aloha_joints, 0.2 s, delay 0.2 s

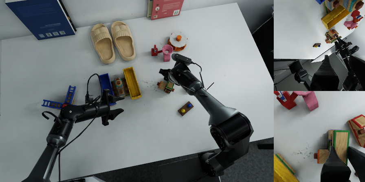R joints 16 108 -78 -15 54 60, 398 -223 86, 22 -15 -96, -58 -82 0, 30. L joints -18 89 -58 -63 49 -41, 301 42 180, 18 -78 -60, 80 -24 55, 47. Camera 118 13 930, 29 -6 -96, -19 -98 0
[-0.315, 1.558, -1.019, -1.107, 0.849, -0.717, 0.47, 0.286, 1.887, -1.367, -0.262, 0.937, 1.054, 0.31]

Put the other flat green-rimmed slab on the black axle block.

[-0.315, 1.558, -1.019, -1.107, 0.849, -0.717, 0.47, 0.286, 1.893, -1.365, -0.264, 0.934, 1.056, 0.17]
